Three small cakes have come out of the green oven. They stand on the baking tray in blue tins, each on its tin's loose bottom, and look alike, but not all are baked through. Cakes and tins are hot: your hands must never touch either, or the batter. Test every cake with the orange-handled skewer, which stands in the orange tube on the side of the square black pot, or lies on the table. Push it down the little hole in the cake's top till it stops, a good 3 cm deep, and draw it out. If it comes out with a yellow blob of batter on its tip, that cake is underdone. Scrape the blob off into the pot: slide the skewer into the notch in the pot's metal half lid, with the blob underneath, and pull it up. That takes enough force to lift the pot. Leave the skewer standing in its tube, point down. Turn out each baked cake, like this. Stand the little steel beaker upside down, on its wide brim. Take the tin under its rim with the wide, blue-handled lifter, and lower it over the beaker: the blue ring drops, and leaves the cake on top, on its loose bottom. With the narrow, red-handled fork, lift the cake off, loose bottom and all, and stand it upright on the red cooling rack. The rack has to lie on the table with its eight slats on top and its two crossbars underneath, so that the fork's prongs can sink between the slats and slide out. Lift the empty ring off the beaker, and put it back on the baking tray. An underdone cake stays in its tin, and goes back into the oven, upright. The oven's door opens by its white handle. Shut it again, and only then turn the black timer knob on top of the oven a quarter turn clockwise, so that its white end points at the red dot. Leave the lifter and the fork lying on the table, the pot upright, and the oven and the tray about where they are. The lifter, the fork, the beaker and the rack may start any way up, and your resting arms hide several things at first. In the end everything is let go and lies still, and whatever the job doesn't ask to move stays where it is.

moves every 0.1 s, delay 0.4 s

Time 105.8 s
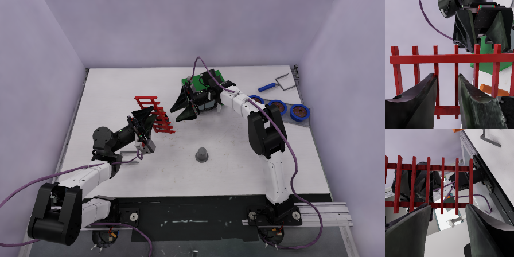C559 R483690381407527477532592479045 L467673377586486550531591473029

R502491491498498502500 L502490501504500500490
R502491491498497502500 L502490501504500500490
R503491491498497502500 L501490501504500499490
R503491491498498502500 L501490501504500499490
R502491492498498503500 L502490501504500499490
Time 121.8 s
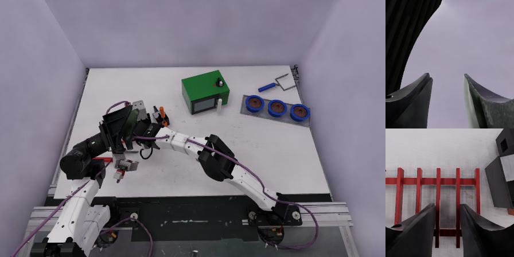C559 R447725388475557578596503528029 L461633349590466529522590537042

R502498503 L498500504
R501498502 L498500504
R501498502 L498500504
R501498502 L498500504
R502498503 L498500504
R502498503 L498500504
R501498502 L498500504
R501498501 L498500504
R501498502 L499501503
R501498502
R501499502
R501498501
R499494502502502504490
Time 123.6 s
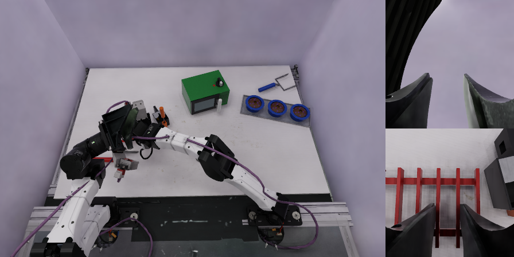C559 R446726389475556579596504527029 L460633350589465530523590537042

R499497497
R500497496
R500497496499500502515
R500497496499500502515
R500497495499500501514
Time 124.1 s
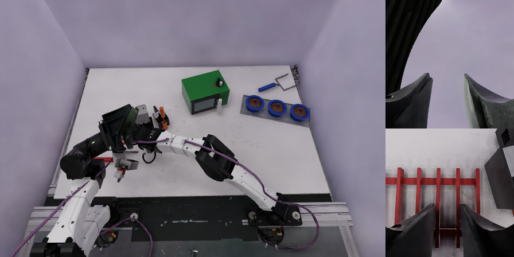C559 R448732389477555581597503526029 L460633350589465530523590537042

R500496495
R503482488499499501500
R506470481499497500500
R497459474500492503500
R487448472502487506500
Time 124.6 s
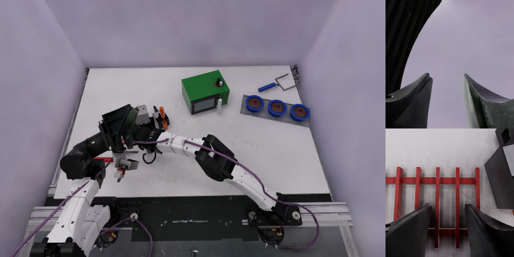C559 R448732389477554581597503525043 L460633350589465530523590537042

R475444471505480510500
R468447470507475512500
R466456469507471512500
R463461469508469512500
R463464468508468511500
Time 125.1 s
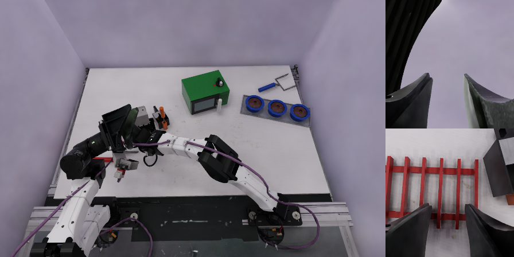C559 R448727384473554580595503530043 L460633350589465530523590537042

R463464466508467512500
R463461464509466512500
R463459463509465513500
R463463461509464512500
R464468460508464511500
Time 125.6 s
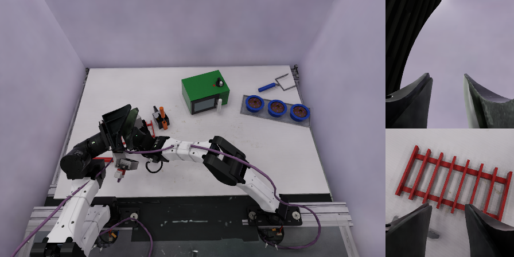C559 R439720376447545572582507556043 L460633350589465530523590537042

R463463461509465512500
R462459462509465513500
R464462462509465513500
R465465462509464513500
R467477465508468511500
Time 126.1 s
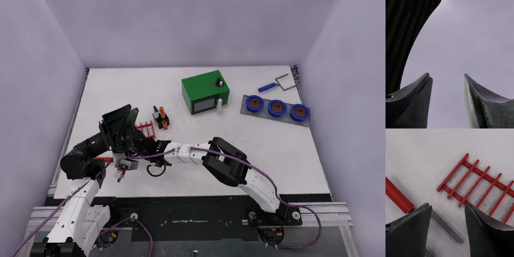C559 R428717368422535552558508581043 L460633350589465530523590537042

R471492468506472507500
R475504474504478504500
R478508478503483503500
R481505481502486503500
R486498483501489503500
